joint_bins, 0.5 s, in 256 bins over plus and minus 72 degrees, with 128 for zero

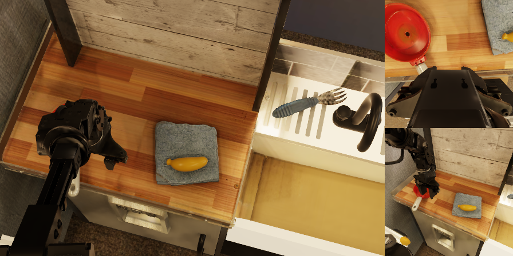R joints 17 -2 42 3 51 19, 224 68 215, -1 0 -100, -6 -100 0, 33. Camera 16 -135 999, 34 9 -93, 26 -96 0

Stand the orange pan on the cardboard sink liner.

143 133 129 128 123 109 171
